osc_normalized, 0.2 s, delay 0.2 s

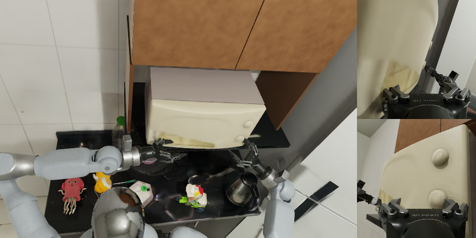R 341 -488 581, 63 70 34, 71 -69 10, 91. L 334 -255 575, 16 -99 0, -94 -15 30, 93. Camera -241 2 1425, 63 -23 -74, -15 -97 17

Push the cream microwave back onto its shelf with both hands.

[0.025, -0.006, -0.003, 0.003, -0.006, 0.011, -0.85, 0.000, -0.009, -0.002, 0.002, -0.006, 0.011, -0.87]
